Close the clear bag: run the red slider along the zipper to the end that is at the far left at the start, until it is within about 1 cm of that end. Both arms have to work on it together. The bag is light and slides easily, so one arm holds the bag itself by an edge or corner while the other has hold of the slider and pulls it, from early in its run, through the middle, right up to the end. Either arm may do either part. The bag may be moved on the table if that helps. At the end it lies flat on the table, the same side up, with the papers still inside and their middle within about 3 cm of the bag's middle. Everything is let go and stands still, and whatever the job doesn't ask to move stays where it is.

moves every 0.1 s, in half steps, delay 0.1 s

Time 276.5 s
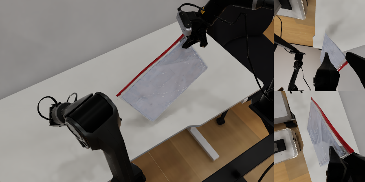C554 R537674425457590499477490597019 L477707369564566539438514578050

R484538530458534502490
R483544532458534502490
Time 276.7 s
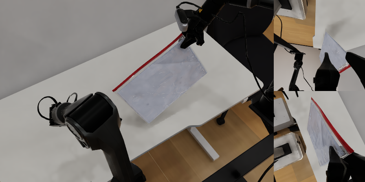C554 R536677428457590494486500599019 L477707369564566539438514578050

R484548533457534504490
R484552533459534505490
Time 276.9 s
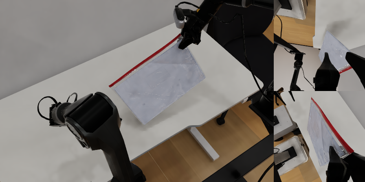C554 R536681430456589488495511599019 L477707369564566539438514578050

R484556533459534505490
R485566531458536502490
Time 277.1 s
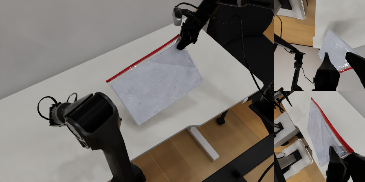C554 R535685433454587483503521598019 L477707369564566539438514578050

R484574533458536502490
R484580533458536502490
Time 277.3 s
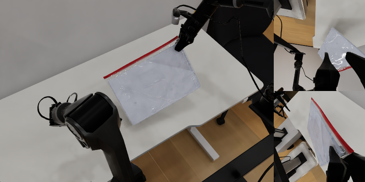C554 R534690435452585478512531594019 L477707369564566539438514578050

R486584534460536503490
R491558522470526503490
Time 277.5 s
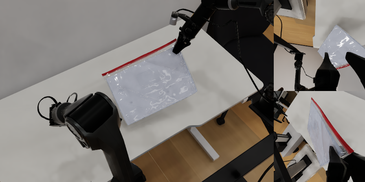C554 R533696438450583474521541589019 L477707369564566539438514578050

R491560522473524502490
R489566521470524503490
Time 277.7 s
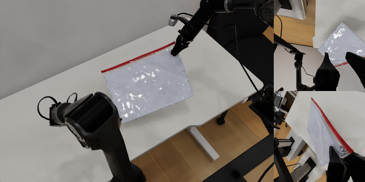C554 R532701440448581472528547584019 L477707369564566539438514578050

R490560520475522503490
R491566522475522503490
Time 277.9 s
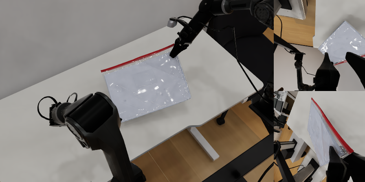C554 R532705441446579470531551580019 L477707369564566539438514578050

R490570524472524504490
R492566521473522505490
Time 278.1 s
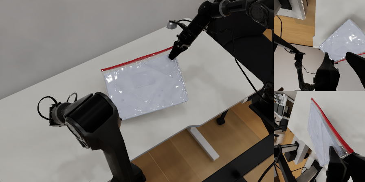C554 R531712443444576468537558573019 L477707369564566539438514578050

R490570524473522505490
R487572528473524505490
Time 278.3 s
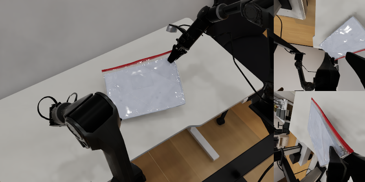C554 R531718444442574466542563566019 L477707369564566539438514578050

R489568526476522504490
R490572527476522504490
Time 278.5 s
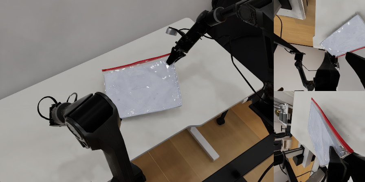C554 R530724446440572465545567559019 L477707369564566539438514578050

R490574527473522505490
R489574526473522505490
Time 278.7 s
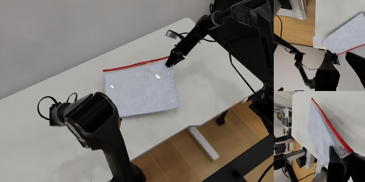C554 R530730448438570464549570552019 L477707369564566539438514578050

R491572522473522505490
R492576524476522504490
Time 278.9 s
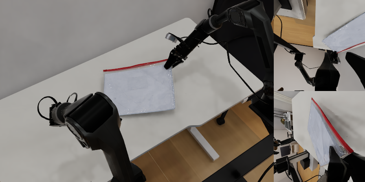C554 R529735449435566462550575543019 L477707369564566539438514578050

R496572526480520502490
R500566526484520499490
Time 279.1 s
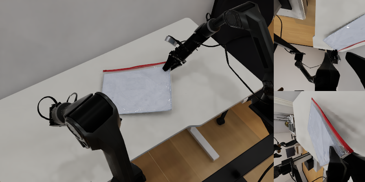C554 R528739450432563461551578537019 L477707369564566539438514578050

R504556524490516496490
R505548522492514495490
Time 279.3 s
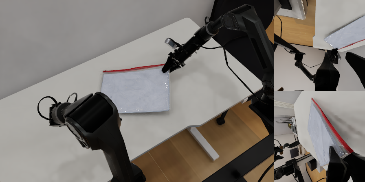C554 R527743450430559460550581530019 L477707369564566539438514578050

R508542521494512494490
R509540520497512493490
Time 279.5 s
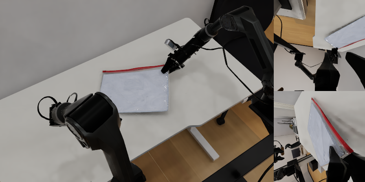C554 R527745451429558459550582528019 L477707369564566539438514578050

R510538518498512492514
R510540518500512493509
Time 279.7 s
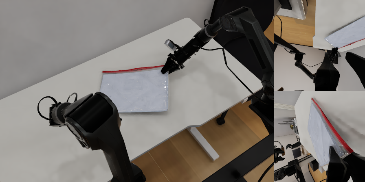C554 R526746451428557459550582527019 L477707369564566539438514578050

R514540518500510493522
R514526511498504499515
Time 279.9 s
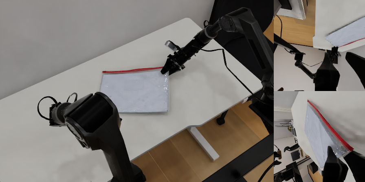C554 R527750453429560463554580526031 L477707369564566539438514578050

R524510515497502501509
R536504522
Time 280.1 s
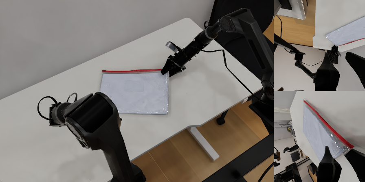C554 R528751453430561463555579525042 L477707369564566539438514578050

R555494532502502501500
R563486535503502502500
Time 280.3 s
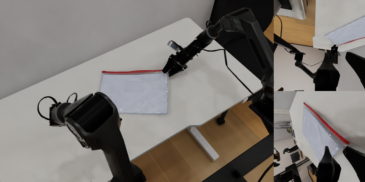C554 R531752456429561465556579525043 L477707369564566539438514578050

R563482535503502502500
R551480525503502502500
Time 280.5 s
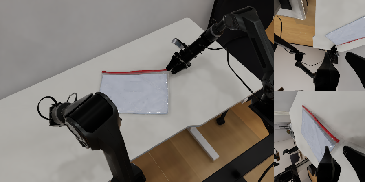C554 R536751460429562467557579525043 L477707369564566539438514578050

R543474525504502500500
R542468527507504500500
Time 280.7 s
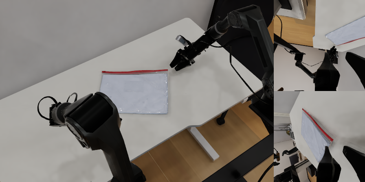C554 R540749463428562469557578525043 L477707369564566539438514578050

R535468527507504500500
R528472522507506500500
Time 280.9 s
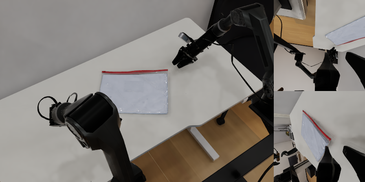C554 R542747465428563471558578526043 L477707369564566539439514578050

R517486511
R511496502
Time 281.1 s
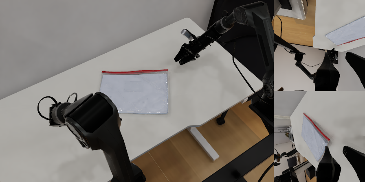C554 R545744468428564474558577527043 L477707369564566539439514578050

R507500497
R507500497
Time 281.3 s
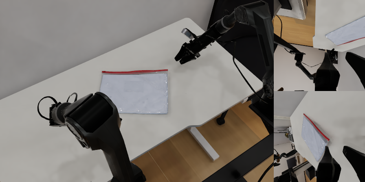C554 R545744468428564475558576527043 L477707369564566539439514578050

R504500498
R504502498
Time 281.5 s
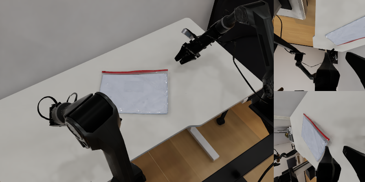C554 R545744468428564475559576527043 L477707369564566539439514578050

R506502499
R506502499
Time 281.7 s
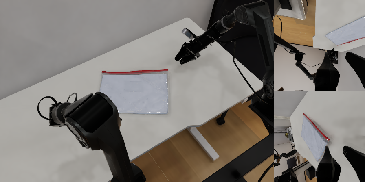C554 R545744468428564475559576527043 L477707369564566539439514578050

R504500498
R506500499
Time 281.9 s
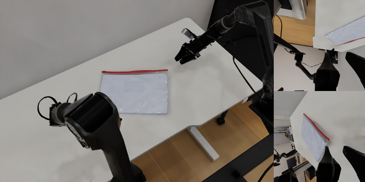C554 R545744468428564475559576527043 L477707369564566539439514578050

R504500498
R506502499
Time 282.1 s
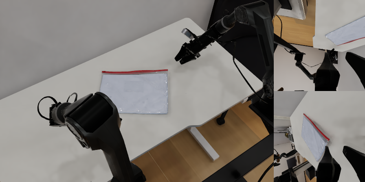C554 R545744468428564475559576527043 L477707369564566539439514578050

R506502499
R504500498
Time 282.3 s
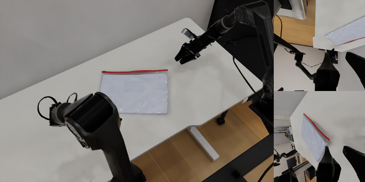C554 R545744468428564475559576527043 L477707369564566539439514578050

R504500498
R504502498
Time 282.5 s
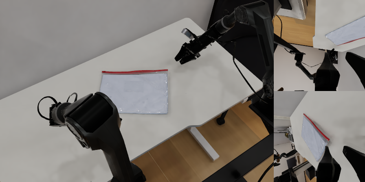C554 R545744468428564475559576527043 L477707369564566539439514578050

R506502499
R506502499
R504502498
R504502498
R506502499
R506502499
R506502499
done
